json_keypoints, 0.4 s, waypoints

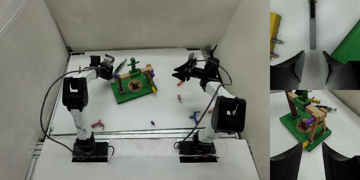R 378 -196 236, 39 92 -7, 92 -39 1, 38. L 498 229 65, 60 -38 -71, -53 -85 1, 36. Camera -191 23 964, 53 2 -85, -1 -100 -3
{"right": {"points": [331.4, -305.9, 245.0, 351.4, -184.4, 236.1, 404.6, -206.9, 236.5]}, "left": {"points": [426.9, 274.4, 150.1, 483.7, 205.3, 65.4, 513.1, 252.6, 64.9]}}

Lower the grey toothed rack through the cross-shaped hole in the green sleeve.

{"right": {"points": [331.4, -306.0, 244.7, 351.3, -184.5, 235.8, 404.8, -207.1, 236.1]}, "left": {"points": [434.5, 270.6, 131.4, 493.2, 202.1, 47.5, 522.1, 249.4, 47.5]}}
